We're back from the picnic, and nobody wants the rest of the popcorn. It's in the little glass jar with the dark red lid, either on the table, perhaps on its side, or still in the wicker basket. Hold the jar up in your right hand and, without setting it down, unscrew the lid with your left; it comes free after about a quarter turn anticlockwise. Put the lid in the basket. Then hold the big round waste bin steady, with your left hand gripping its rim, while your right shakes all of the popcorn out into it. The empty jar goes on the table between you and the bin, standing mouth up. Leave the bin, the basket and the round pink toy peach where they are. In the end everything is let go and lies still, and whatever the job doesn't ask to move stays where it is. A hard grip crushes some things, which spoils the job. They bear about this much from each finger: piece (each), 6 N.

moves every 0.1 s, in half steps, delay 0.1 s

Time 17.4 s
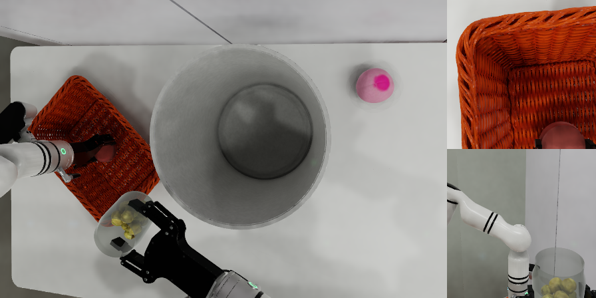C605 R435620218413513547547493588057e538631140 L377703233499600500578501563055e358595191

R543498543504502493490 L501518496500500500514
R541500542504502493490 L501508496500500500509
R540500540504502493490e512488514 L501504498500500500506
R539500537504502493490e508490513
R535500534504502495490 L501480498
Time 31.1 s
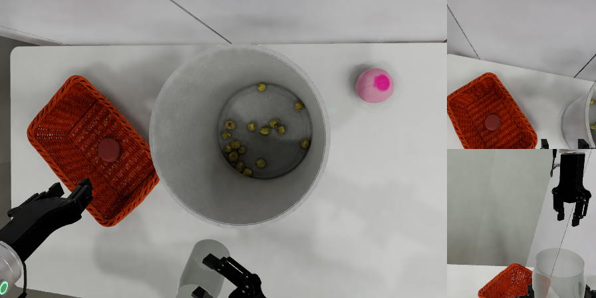C605 R456634195411519541536475590057e528631112 L418616229494594534598500517040e372543191

R498542493487502500490
R497560497488502498490
R497576497484504497490
R495546496490502499490
R496544499490502499490
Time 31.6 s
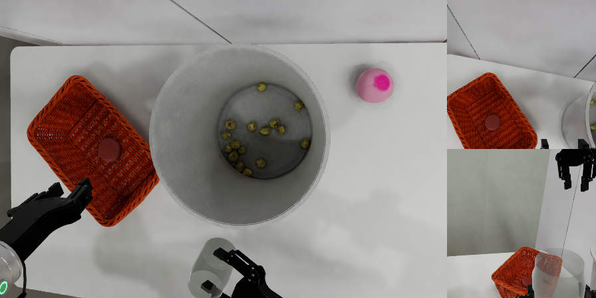C605 R456647194412525540537484591057e524632109 L418616229494594534598500517040e372543191

R496560499488502498490
R496574499486502498490
R496544499492502500490e508498500
R496544499492502500490e510496501
R498562499488502498490
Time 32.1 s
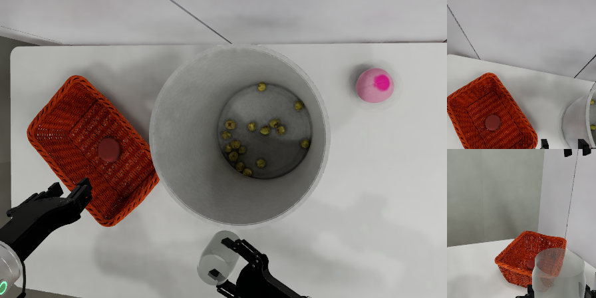C605 R455660194413529540539491592057e522632109 L418616229494594534598500517040e372543191

R496576499486502498490
R494542498492500500490
R494542498496500501490
R496560501496500501490
R496572499492502500490e505506516
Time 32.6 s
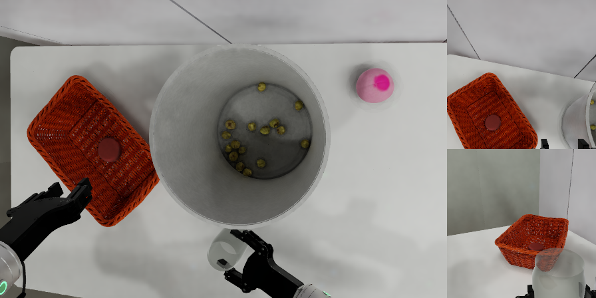C605 R455677194414534538540499592057e522634112 L418616229494594534598500517040e372543191

R494540500e513500511
R499542497
R498560499
R496562499
R495542503
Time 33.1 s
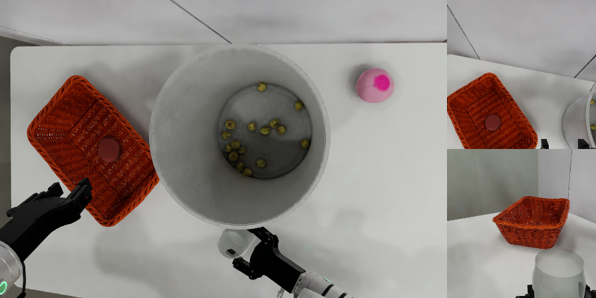C605 R455691194415536538541500591057e522635116 L418616229494594534598500517040e372543191

R496536501e506506527
R496528499e512502523
R498522499
R498512499500498500514
R498502499499498502507
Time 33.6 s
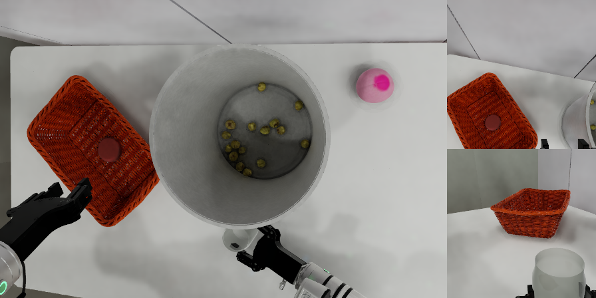C605 R455699194414535538541500591057e522637121 L418616229494594534598500517040e372543191

R497498501501500503505
hold
hold
hold
R509496492
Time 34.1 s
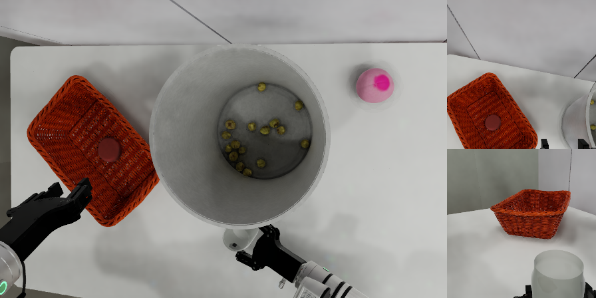C605 R454699194414534538541500591062e522637121 L418616229494594534598500517040e372543191

R518494489
R527490488
R531488489
R543478482e534480479
R551468478e540476473
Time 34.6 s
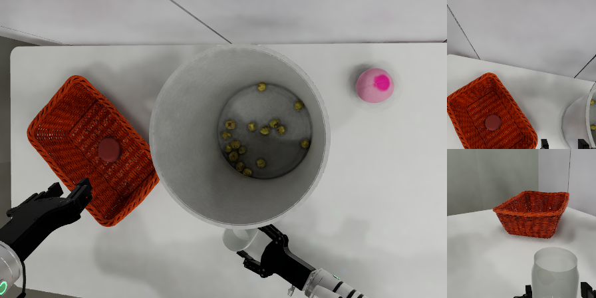C605 R461695191414534538541500591062e525635118 L418616229494594534598500517040e372543191

R537480482
R525478487
R522468490
R524468491
R520476490
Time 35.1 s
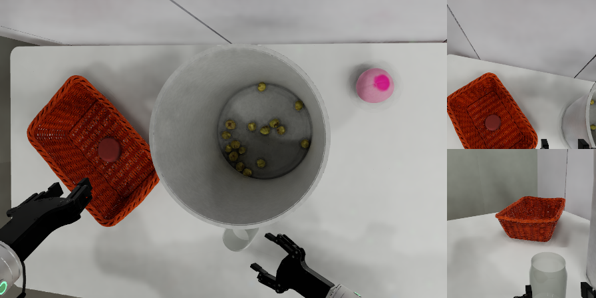C605 R468688188414534538541500591062e531631114 L418616229494594534598500517040e372543191

R515480492
R513484493
R510486495
R509488497
R509488497
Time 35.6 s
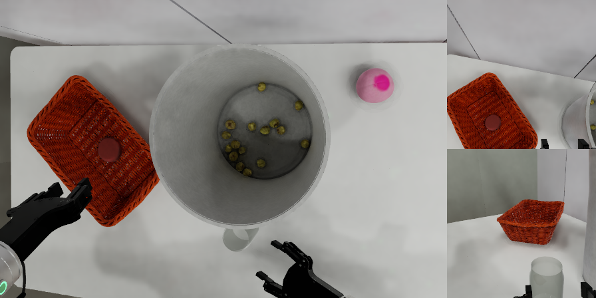C605 R471684187414534538541500591062e533628111 L418616229494594534598500517040e372543191

R509488497
R508488496
R505492497
hold
hold
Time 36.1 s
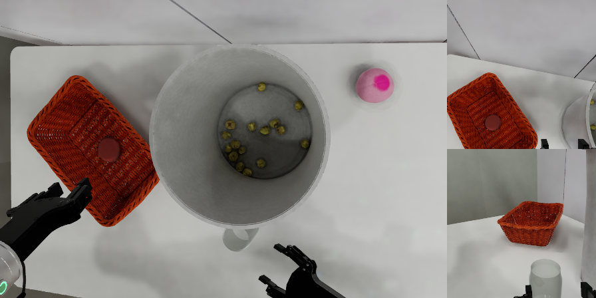C605 R473682186414534538541500591062e534627110 L418616229494594534598500517040e372543191

hold
hold
hold
hold
hold
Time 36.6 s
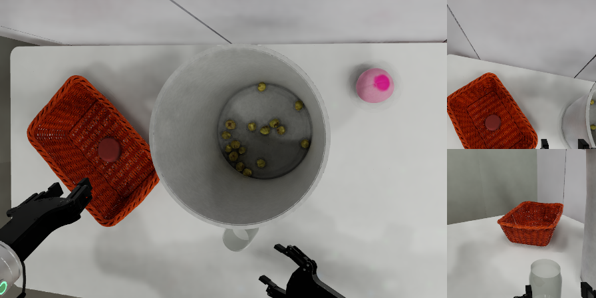C605 R473681186414534538541500591062e534627110 L418616229494594534598500517040e372543191

hold
hold
hold
hold
hold
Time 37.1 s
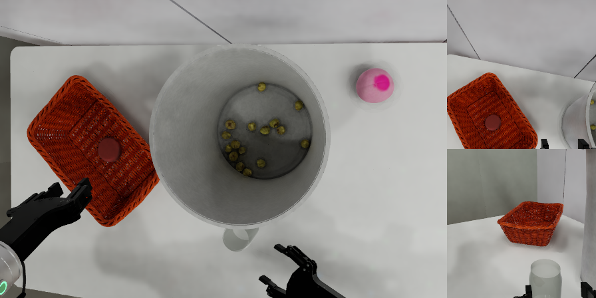C605 R473681186414534538541500591062e534627110 L418616229494594534598500517040e372543191

hold
hold
hold
hold
hold
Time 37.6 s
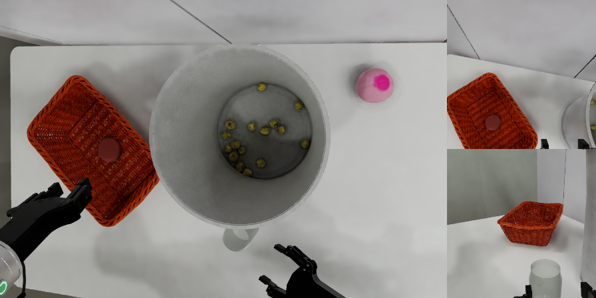C605 R473681186414534538541500591062e534627110 L418616229494594534598500517040e372543191

done
